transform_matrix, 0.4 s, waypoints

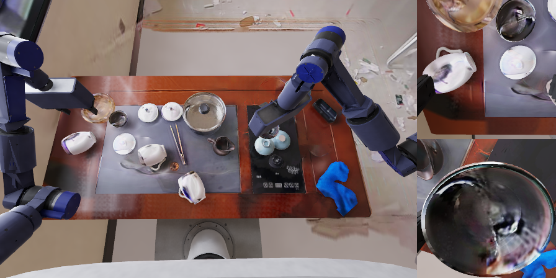R 409 -192 194, 1 0 -100, 49 -87 0, 72. L 475 409 194, 0 0 -100, -1 -100 0, 82. Base. Head 0 72. Camera 177 1 780, 32 -1 -95, -2 -100 0
right matrix: 0.872 0.490 0.007 0.409 0.490 -0.872 0.002 -0.192 0.007 0.002 -1.000 0.194; gripper: 0.072
left matrix: 1.000 -0.010 0.003 0.475 -0.010 -1.000 -0.003 0.409 0.003 0.003 -1.000 0.194; gripper: 0.082
base: 0.000 0.000 0.000
head: 0.000 1.256

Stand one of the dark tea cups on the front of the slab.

right matrix: 0.658 0.753 -0.001 0.328 0.753 -0.658 -0.016 -0.113 -0.013 0.009 -1.000 0.106; gripper: 0.068
left matrix: 1.000 -0.010 0.004 0.475 -0.010 -1.000 -0.003 0.409 0.004 0.003 -1.000 0.194
head: 0.000 1.255
